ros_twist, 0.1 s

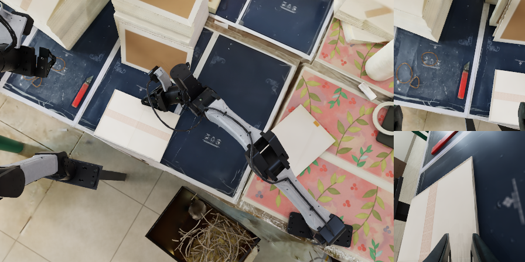R 284 220 28, -25 88 -41, 71 -12 -69, 19. L 269 462 312, 46 0 -89, -1 -100 0, 98. Camera 50 -6 1062, 16 4 -99, 22 -97 0

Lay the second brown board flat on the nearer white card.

right_twist: {linear: {x: 0.000, y: 0.000, z: 0.000}, angular: {x: 0.00, y: 0.00, z: 0.00}}
right_gripper: {position: 0.019}
left_twist: {linear: {x: 0.000, y: 0.000, z: 0.000}, angular: {x: 0.00, y: 0.00, z: 0.00}}
left_gripper: {position: 0.098}
